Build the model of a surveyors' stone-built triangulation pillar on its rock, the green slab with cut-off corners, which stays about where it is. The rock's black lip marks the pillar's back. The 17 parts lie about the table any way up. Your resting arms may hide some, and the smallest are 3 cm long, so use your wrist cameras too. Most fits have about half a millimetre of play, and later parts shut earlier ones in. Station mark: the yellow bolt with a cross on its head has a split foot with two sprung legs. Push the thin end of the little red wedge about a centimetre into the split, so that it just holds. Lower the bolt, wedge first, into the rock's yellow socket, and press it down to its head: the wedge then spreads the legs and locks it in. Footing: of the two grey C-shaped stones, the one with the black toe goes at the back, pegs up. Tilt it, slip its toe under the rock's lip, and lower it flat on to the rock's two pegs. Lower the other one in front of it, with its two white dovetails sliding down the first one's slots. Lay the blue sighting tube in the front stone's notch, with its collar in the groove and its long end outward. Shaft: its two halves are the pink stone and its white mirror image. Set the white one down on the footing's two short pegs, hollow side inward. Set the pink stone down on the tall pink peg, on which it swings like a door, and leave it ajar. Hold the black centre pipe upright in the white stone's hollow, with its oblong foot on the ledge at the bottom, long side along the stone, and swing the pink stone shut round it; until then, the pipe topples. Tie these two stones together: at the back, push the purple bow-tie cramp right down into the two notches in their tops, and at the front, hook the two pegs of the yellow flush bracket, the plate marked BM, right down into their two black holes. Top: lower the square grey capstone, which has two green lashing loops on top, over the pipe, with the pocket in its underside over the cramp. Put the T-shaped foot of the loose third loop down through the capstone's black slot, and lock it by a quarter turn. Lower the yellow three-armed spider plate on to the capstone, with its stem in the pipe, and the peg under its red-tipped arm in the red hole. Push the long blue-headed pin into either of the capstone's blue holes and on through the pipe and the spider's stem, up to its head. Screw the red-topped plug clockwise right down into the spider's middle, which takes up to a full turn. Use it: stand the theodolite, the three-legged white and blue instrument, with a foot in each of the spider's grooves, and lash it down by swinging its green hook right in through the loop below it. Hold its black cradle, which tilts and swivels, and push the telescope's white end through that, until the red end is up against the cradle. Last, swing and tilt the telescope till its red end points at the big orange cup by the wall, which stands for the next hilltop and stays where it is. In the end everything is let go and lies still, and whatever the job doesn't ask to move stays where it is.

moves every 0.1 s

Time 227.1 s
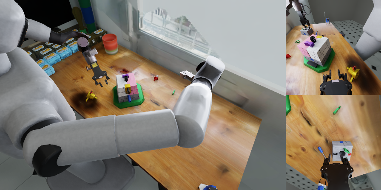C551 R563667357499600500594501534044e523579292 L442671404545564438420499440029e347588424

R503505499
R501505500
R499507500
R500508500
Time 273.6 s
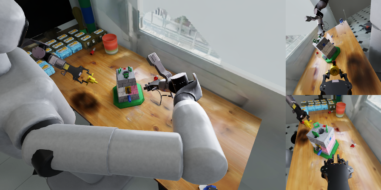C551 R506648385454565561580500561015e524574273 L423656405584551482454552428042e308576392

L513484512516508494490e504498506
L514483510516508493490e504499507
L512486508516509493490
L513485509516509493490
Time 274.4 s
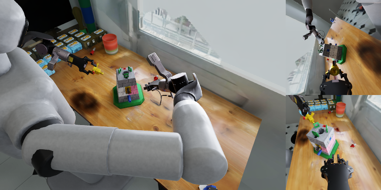C551 R506648385454565561580500561015e524574273 L433645411589542483454584472042e310577396

L514482505515510492490
L514482505515509492490
L515482503514510492490
L514482501514511492490
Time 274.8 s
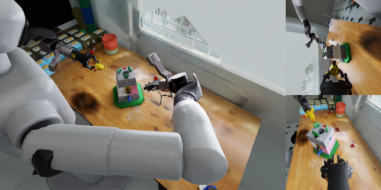C551 R506648385454565561580500561015e524574273 L438638412590537478461592497042e313579399

L514483500514511492490
L514483499514510492490
L514483499514511492490
L513482499513511492490
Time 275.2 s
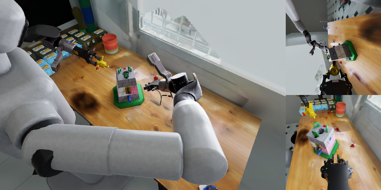C551 R506648385454565561580500561015e524574273 L443632412590533471473594522042e316580403

L513483498513511492490
L512484496513512492490
L512485495513512493490
L512485495513512493490
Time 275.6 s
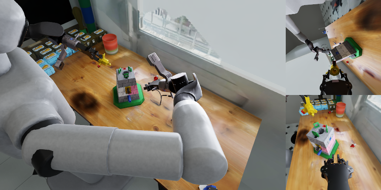C551 R506648385454565561580500561015e524574273 L448626410588530462488590543042e320581407

L512485494513513493490
L512485494512513493490
L511486494512513493490
L510488493513513494490
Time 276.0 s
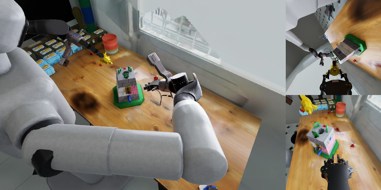C551 R506648385454565561580500561015e524574273 L452622407582530452506580560042e326581412

L510489492513513495490
L510488491512513494490
L510488492512513494490
L510489493512513495490
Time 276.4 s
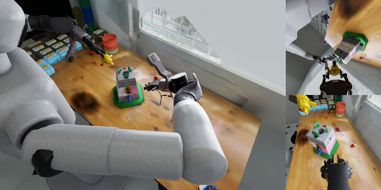C551 R506648385454565561580500561015e524574273 L455618404575534443523567570042e332581417

L510490492512514496490e520505511
L509491492513514496490e520505511
L509492491512514496490
L508493491512514497490
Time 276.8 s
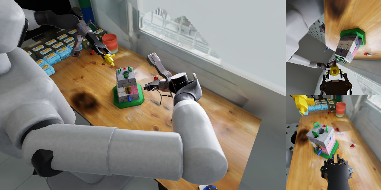C551 R506648385454565561580500561015e524574273 L458616400564542436541552575042e340582421

L509493492512514497490
L508493493513514497490
L508494493513513498490
L508494493513513499490
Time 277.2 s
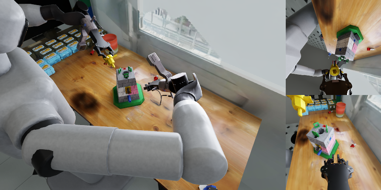C551 R506648385454565561580500561015e524574273 L460614397552553433557536574042e349580424

L508495493513514499490
L508496493513514499490
L508497494513513500490
L508498496514513501490
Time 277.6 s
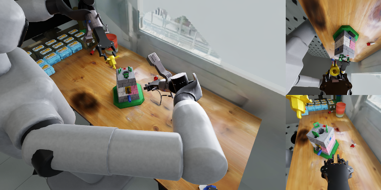C551 R506648385454565561580500561015e524574273 L463613395539566436571522567042e359575426

L508498496514513501490
L508498496514513501490
L508498496514512501490e525472497
L508498497514512502490e525468495
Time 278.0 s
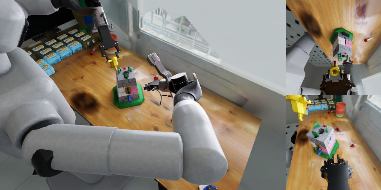C551 R506648385454565561580500561015e524574273 L466613394527578444582511556042e369567426

L508498500516511503490
L510498500516511503490
L510498499516511503490
L510498499516511503490e526464484
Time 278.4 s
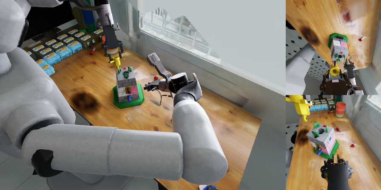C551 R506648385454565561580500561015e524574273 L469613393516590460590504544042e380556423

L510498500516510504490e526460479
L511498502518509504490
L513498501518508504490
L514497499517508504490
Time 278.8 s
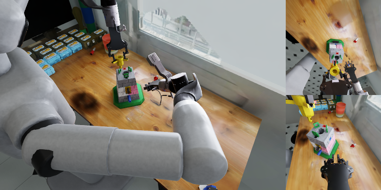C551 R506648385454565561580500561015e524574273 L474613393507598481595500532042e390543414

L514497500518508504490e529468465
L514497501518508505490e529470462
L509506502511505503490
L504513501504501501490
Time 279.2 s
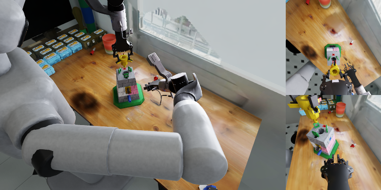C551 R506648385454565561580500561015e524574273 L478613393501600498597499523042e400534403

L500516501e504494491
L499513500e504490487
L499509503
L500508502502500500490
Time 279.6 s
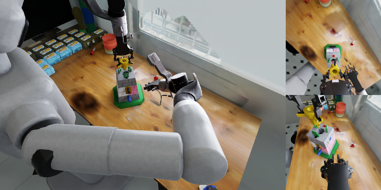C551 R506648385454565561580500561015e524574273 L479618393501600499597499523042e401532401

L500508500
L499509500
L499509501e504497495
L499507501e504497494
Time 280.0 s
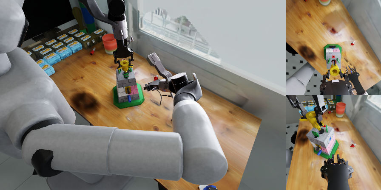C551 R506648385454565561580500561015e524574273 L478621393501600499597499523042e402532400

L499503502
hold
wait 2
L500502500
L500504500
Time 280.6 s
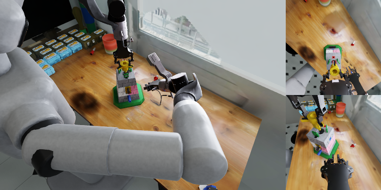C551 R506648385454565561580500561015e524574273 L478622393501600500597499523042e402532400

L500506500501500501490
L499506500
L500506500
L500506501
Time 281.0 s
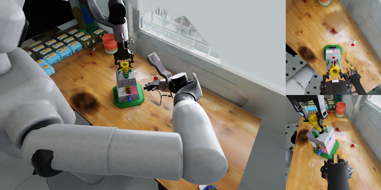C551 R506648385454565561580500561015e524574273 L479624393501600500597499523042e403533399

L499507500
L499506500
L499506500
L499506501500500501490
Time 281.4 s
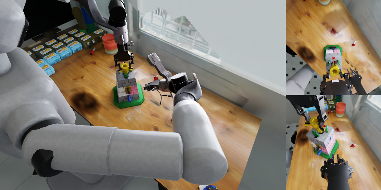C551 R506648385454565561580500561015e524574273 L478626393500600500597499523042e403533400

L499507501
L500506500
L501505500
L500505501
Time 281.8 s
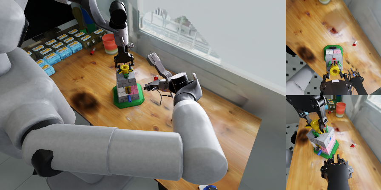C551 R506648385454565561580500561015e524574273 L478628393500600500597500523042e404534400

L500505501
L500506500
L500506500
L499506500
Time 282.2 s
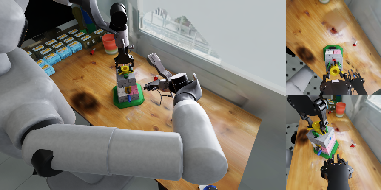C551 R506648385454565561580500561015e524574273 L478630393500600500597500523042e405535401

L499506500
L499508500
L499507500
L499507500
